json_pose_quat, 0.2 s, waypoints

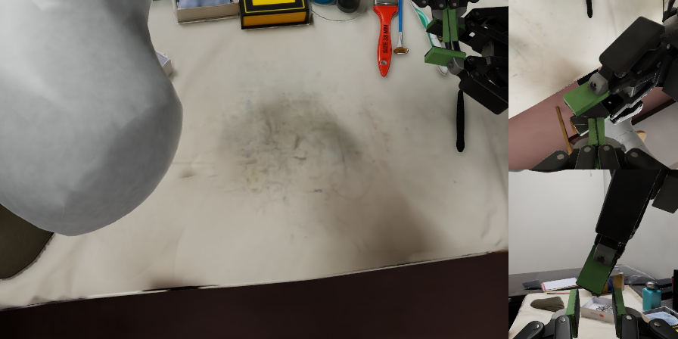R 415 -231 231, 14 96 25, 99 -14 -1, 35. L 415 -236 257, -49 -25 -83, -16 -91 37, 0. Camera -10 -3 841, 39 -2 -92, 0 -100 2
{"right": {"position": [0.415, -0.231, 0.231], "rotation": [0.521, -0.466, -0.396, -0.595], "gripper": 0.035}, "left": {"position": [0.415, -0.236, 0.257], "rotation": [0.165, 0.949, -0.126, -0.236], "gripper": 0.000}}

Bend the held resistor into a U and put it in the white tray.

{"right": {"position": [0.416, -0.226, 0.232], "rotation": [0.514, -0.459, -0.390, -0.611]}}
